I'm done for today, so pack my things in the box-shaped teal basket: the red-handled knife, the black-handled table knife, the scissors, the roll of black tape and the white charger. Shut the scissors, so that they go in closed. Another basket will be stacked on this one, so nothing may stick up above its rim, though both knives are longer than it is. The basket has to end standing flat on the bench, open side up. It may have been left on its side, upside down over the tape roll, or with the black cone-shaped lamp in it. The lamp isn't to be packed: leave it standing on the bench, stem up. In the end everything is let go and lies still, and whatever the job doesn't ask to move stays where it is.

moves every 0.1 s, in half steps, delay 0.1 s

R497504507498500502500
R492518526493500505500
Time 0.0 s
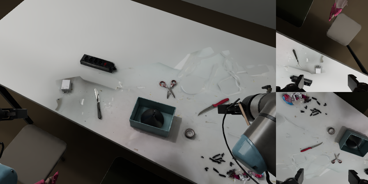C557 R581676351497588548400498496087 L400675345499588548400501496088

R478542554483498511500
R458570592474498514500
R428606624462498516500
R388644653453498513500
R400622625463498508500
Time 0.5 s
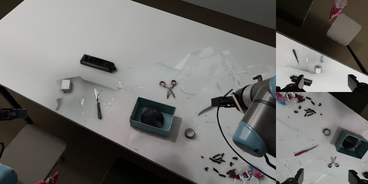C557 R576684360491592539400492496087 L400675345499588548400501496088

R363652633458498502500
R326680628457498497500
R354648600467498495500
R318676593466498489500
R362632562476498492500
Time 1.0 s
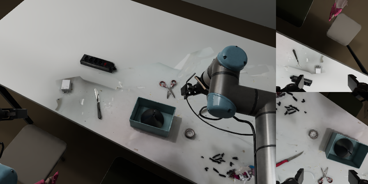C557 R556707380489598517401489497087 L400675345499588548400501496088

R334654554476498488500
R320666542475496484500
R355634529482498487500
R359630518483498484500
R390602509488498488500
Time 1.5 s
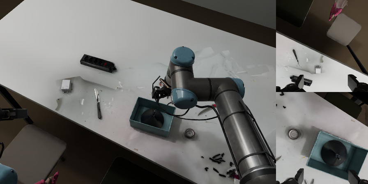C557 R530732388495600503400496497087 L400675345499588548400501496088

R422570506493498491500
R452544503495498495500
R474522502
R488510502
R494504503
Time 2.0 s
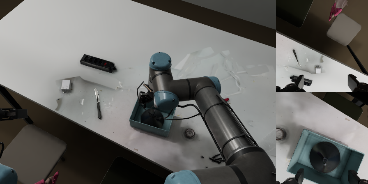C557 R521740388499600500400499496087 L400675345499588548400501496088

R496502503
hold
hold
hold
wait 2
R502510500500500500462
